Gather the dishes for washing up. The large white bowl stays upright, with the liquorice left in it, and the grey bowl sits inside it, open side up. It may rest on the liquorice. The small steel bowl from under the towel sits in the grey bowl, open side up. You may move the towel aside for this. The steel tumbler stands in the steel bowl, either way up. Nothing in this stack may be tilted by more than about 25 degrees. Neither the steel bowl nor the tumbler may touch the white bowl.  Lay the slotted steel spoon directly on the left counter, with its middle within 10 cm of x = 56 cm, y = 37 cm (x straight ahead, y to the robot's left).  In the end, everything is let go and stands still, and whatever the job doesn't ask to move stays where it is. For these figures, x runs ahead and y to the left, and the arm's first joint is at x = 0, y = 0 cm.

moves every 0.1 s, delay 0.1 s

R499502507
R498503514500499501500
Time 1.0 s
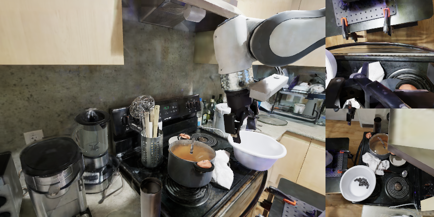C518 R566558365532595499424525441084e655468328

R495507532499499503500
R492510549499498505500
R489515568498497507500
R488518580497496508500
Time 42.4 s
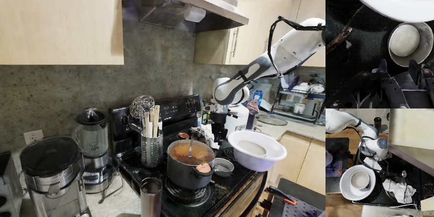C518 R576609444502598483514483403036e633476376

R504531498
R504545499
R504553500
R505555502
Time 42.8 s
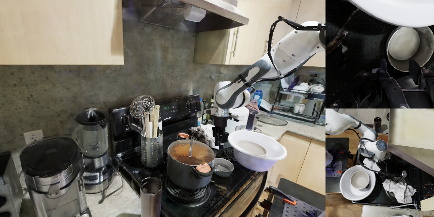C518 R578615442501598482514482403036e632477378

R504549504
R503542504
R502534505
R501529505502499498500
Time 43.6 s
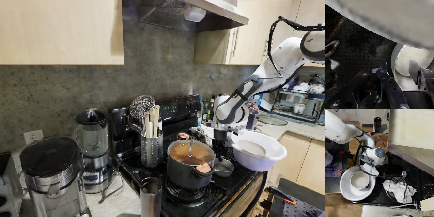C518 R579631440501598480514481403036e630483387

R500507507503500498500
R500508506502500498500
R500508505502500498500
R500508505502500498500
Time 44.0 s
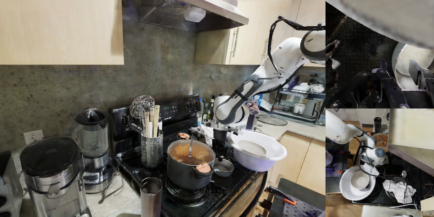C518 R579631440500598481514481403036e630483387

R500508505502500498500
R500508505502500498500
R500508505502500498500
R500507504
R499505503
R498503503
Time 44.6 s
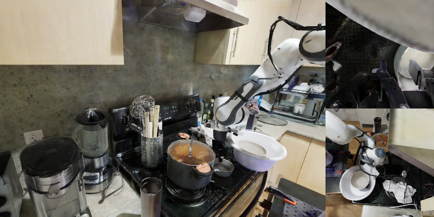C518 R580633441502598482514482403036e629484388

R498501503
R499500503
R499500503
R499500503
R498500503
R498500503
R498500503
R498500503
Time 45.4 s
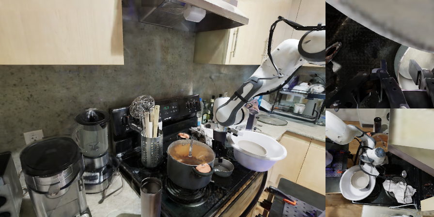C518 R579633441502598483514482403036e629484388

R499500503
R499500503
R499500502
hold
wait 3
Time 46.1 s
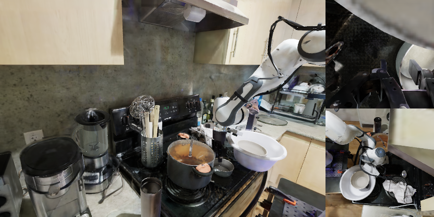C518 R579633441502599483514483402036e629484388

hold
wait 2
R500500500500500499464
R500499499500500499464
R500499499500500500467
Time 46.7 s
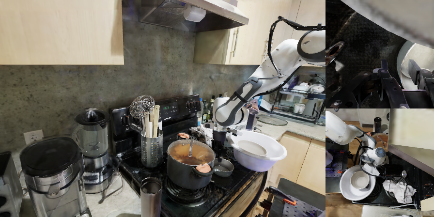C518 R579633442502599483514483402028e629485388

R501499499499500500477
R501499499499500500487
hold
hold
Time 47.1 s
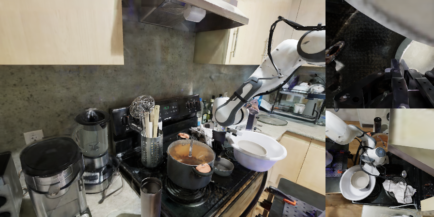C518 R579633442502599483514483402004e628485388

hold
hold
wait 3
R499492499
R499486499
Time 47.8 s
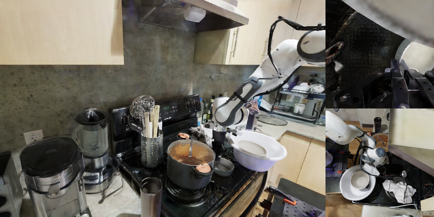C518 R579633441503598483514482403004e629484388

R497469498
R496452497
R496430495
R497415494
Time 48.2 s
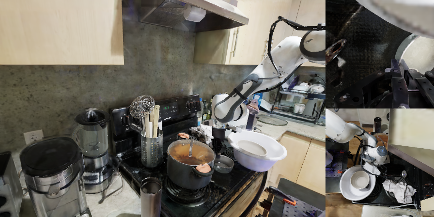C518 R578627442504598482513482403004e629482385

R500406493
R502403493
R509413494
R515424496
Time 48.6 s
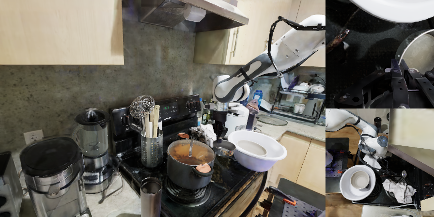C518 R577602442504598482513482402004e634474372

R531446502
R544463507
R562482514
R573494517
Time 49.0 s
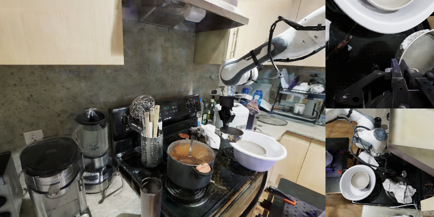C518 R586585445504598483513483402004e638470362

R580502518
R582504516
R572510513
R561516510502497500497
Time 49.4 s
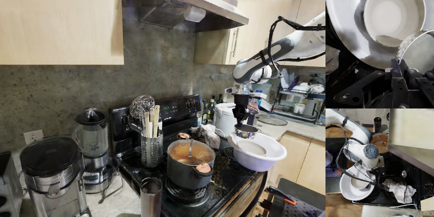C518 R609585452502598481512481403004e642470362

R540527505502497500497
R524538503503497500497
R510537501503497500497
R504532501502497500497
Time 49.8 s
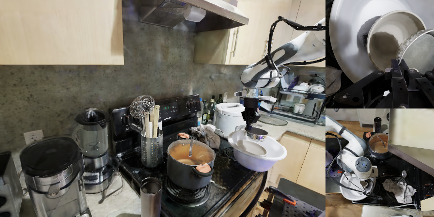C518 R622592454503598481512481403004e644470364

R502520501502497501497
R502510502503498501497
R502504502503498501497
R502502502503498501497
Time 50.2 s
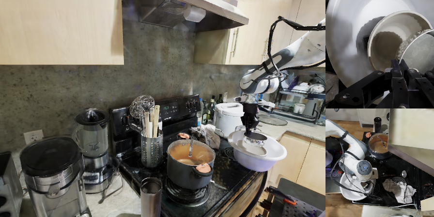C518 R622597454503598480512480403004e644471367

R503502501503498501497
R503502501503498501497
R503502501503498501497
R503502501503498501497
R503502501503498501497
R503502500
R502501499
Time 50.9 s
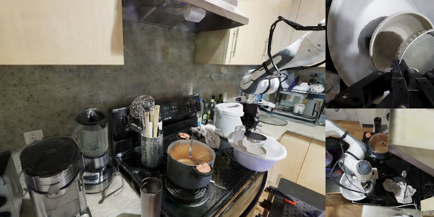C518 R622597455502598481514481403004e644471367

R501499498
R500498498
R500497498
R500497498
R500497498
R500497498
R500497498
R500498498
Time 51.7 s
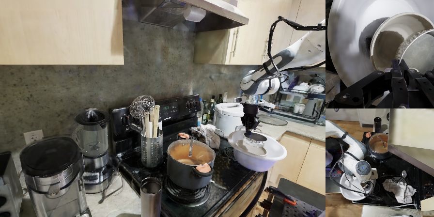C518 R622598455502598482514482403004e644471367

R500498498
hold
hold
hold
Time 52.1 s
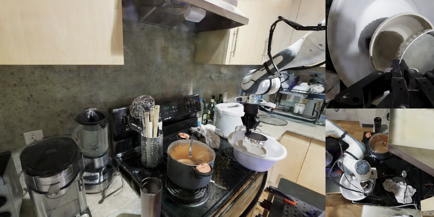C518 R623597455502598483514482403004e644471366

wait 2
R500506501
R500512501501500500497
R501525503
R502536504502500500497
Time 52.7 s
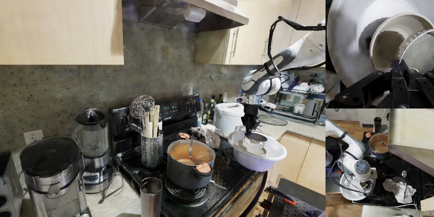C518 R623598455502599484514484402004e644471366

R502542505
R502544506501500500497
R502539506
R502535506
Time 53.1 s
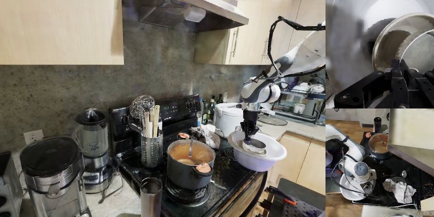C518 R623608455501599486515486402004e644472370

R502528505
R502524505
R502516504
R502511504
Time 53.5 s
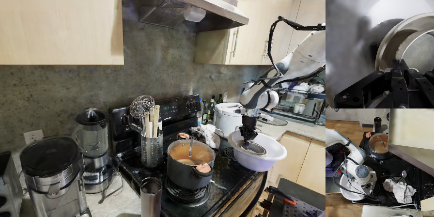C518 R623615455501599486515486402004e643474375

R502507504
R502506504
R502506504
R502506504
R502506504
R502506504
R502505504
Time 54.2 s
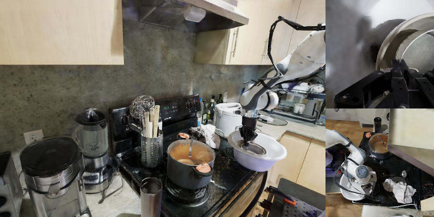C518 R623616455501599486515486402004e643475376

R501504504
R499502504
R499500504
R498499504
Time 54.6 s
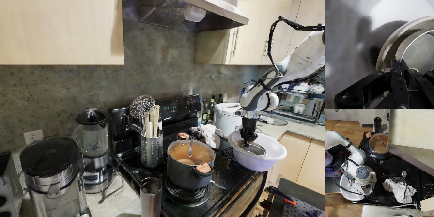C518 R624618455501599486515486402004e643475377

R498499504
R498499504
R498499503
R498499503
R499500503
R499500502
R499500502
R499500502
R499500502
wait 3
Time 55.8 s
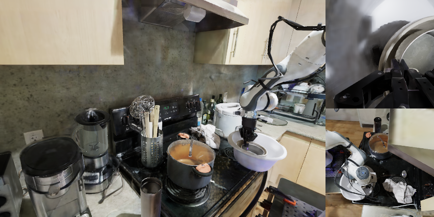C518 R623618456501599486515486402004e643475378

hold
hold
R500499498
R500499498
R500499498500501499514
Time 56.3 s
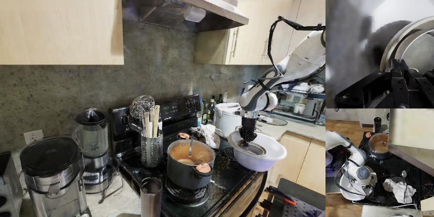C518 R623618457501599486515486402004e643476378

R500499498500501499508
R499499498500500499507
R499499498
R499499498
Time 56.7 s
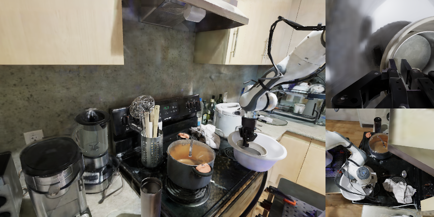C518 R623618457502599486515486402012e643476378

R499499498
R499499498
R500499498
R500499498
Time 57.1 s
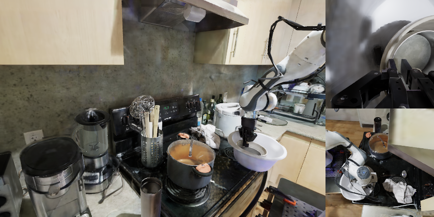C518 R623618456502599486515486402012e643476378

R501499498
R501499498
R501491498
R501483497
R501464497
R500447496
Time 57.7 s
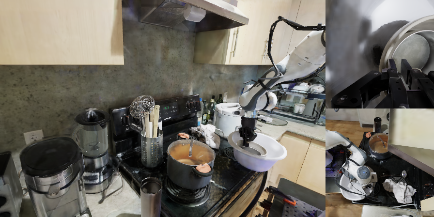C518 R623616456503599486515486402012e643475375

R495431491
R490422485
R474431471501503501500
R461444459502505502500
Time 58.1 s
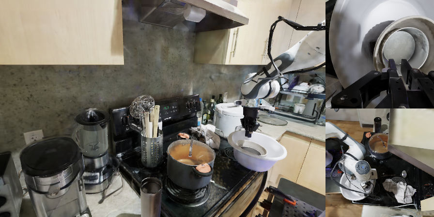C518 R622596455504599486514486402012e644471364

R445466446502507502500
R437483436502508502500
R433493430502509502500
R434497429502509502500
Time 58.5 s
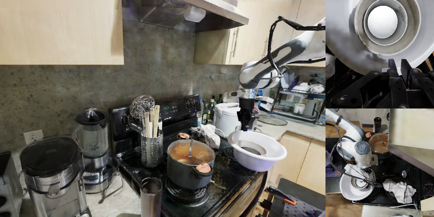C518 R607587443503599487509487401012e644468352

R435496430503509502500
R437496433504509502500
R437496435505509502500
R437496437505509502500
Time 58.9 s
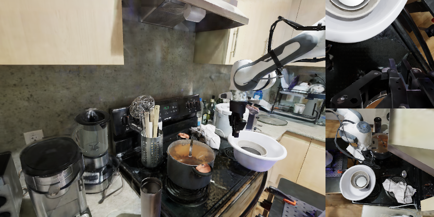C518 R586586422503599488501488401012e643467342

R436497439505510502500
R435497440504510503500
R434498443504510503500
R432499445503509503500
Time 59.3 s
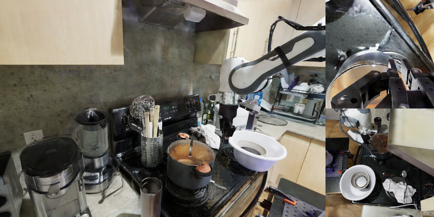C518 R566584403503600491493492401012e643467335

R428498448503509502500
R423499450502509503500
R418501453501509502500
R416504457500509502500
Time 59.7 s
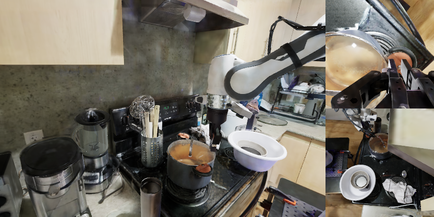C518 R544582384501600497483497401012e639468336

R412506460500509502500
R409507461499509502500
R407507460498509502500
R405508459497509502500
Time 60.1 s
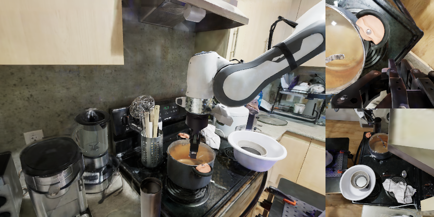C518 R524582373501600501476501403012e630469345

R407510458497509501500
R410512458496508500500
R422517463496508499519
R433522469497507498519
